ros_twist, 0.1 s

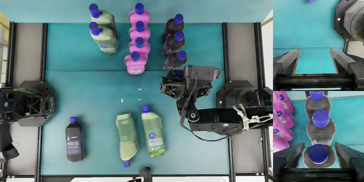R 111 -155 181, 77 -3 -63, -5 -100 -1, 55. L -4 294 242, 0 0 -100, 2 100 0, 55. Camera -2 3 701, 8 -1 -100, 0 -100 1

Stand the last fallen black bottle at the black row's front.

right_twist: {linear: {x: -0.092, y: -0.055, z: 0.140}, angular: {x: 0.21, y: 0.52, z: -0.17}}
right_gripper: {position: 0.055}
left_twist: {linear: {x: -0.008, y: -0.007, z: -0.061}, angular: {x: -0.09, y: -0.15, z: 0.18}}
left_gripper: {position: 0.055}
